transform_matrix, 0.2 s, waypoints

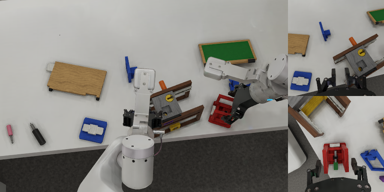R 549 -179 76, 15 30 -94, 90 -43 0, 67. L 537 50 136, 66 -12 -74, -16 -99 1, 20. Camera 193 89 1060, 38 -5 -92, -12 -99 0
right matrix: 0.408 0.901 0.148 0.549 0.851 -0.434 0.297 -0.179 0.332 0.004 -0.943 0.076; gripper: 0.067
left matrix: 0.733 -0.163 0.660 0.537 -0.116 -0.987 -0.115 0.050 0.670 0.008 -0.742 0.136; gripper: 0.020

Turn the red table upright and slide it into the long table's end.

right matrix: 0.410 0.900 0.146 0.549 0.850 -0.435 0.297 -0.178 0.331 0.003 -0.944 0.071
left matrix: 0.732 -0.163 0.661 0.537 -0.117 -0.987 -0.114 0.050 0.671 0.007 -0.742 0.136
